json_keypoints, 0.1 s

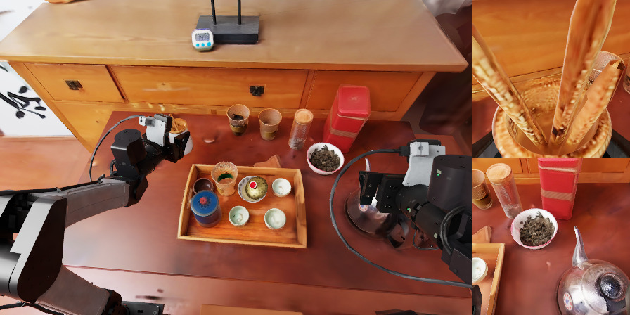R 280 -281 251, 81 0 -58, 0 -100 1, 97. L 470 220 142, 90 -35 -25, -36 -93 2, 60. Camera 13 -1 698, 56 6 -83, 6 -100 -3
{"right": {"points": [183.0, -280.7, 320.7, 280.3, -222.8, 250.1, 280.3, -339.7, 251.0]}, "left": {"points": [361.5, 262.1, 171.7, 455.8, 182.8, 143.0, 484.2, 257.6, 141.3]}}

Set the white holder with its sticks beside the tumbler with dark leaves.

{"right": {"points": [182.9, -280.8, 320.5, 280.3, -222.3, 250.0, 280.4, -340.2, 250.8]}, "left": {"points": [390.3, 245.2, 178.1, 490.8, 173.2, 154.6, 513.9, 245.2, 154.3]}}
